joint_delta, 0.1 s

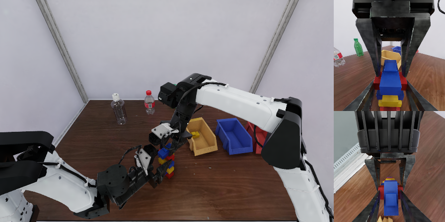R joints 51 130 130 -85 -32 -81, 212 7 160, -37 38 -85, 72 69 0, 41. L joints -72 107 28 77 -27 -2, 203 18 130, 70 -71 -4, -71 -70 1, 57. Camera -80 6 575, 77 0 -63, 0 -100 0

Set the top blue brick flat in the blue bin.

R500500500501500500459 L500500500500500501460
